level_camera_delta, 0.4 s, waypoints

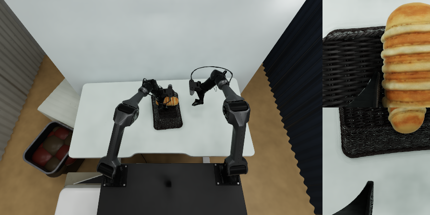R 189 968 594, -41 91 -2, 0 2 100, 99. L 19 1028 591, 45 89 -2, 0 -3 -100, 87. Camera 1144, -1 88 47, 100 1 0

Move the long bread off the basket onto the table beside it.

R500499501500501500501 L501501499501499500513
